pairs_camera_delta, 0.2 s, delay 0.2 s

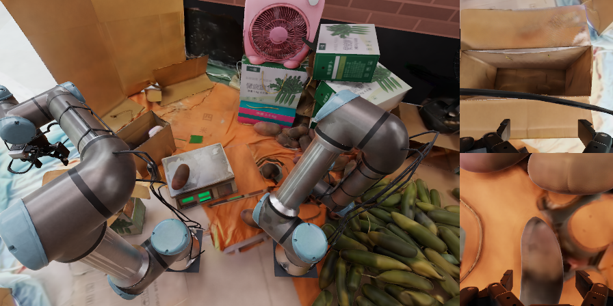R 386 199 1257, -2 54 84, 86 44 -27, 82. L -647 45 895, -1 66 75, -99 9 -9, 88. Camera 1211, 2 -54 -84

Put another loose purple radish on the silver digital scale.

R: position x=-1 y=+19 z=+32 rotation rx=+0.0 ry=+0.0 rz=+0.0 grip=+1 | L: position x=+0 y=+0 z=+0 rotation rx=-0.1 ry=+0.0 rz=-0.1
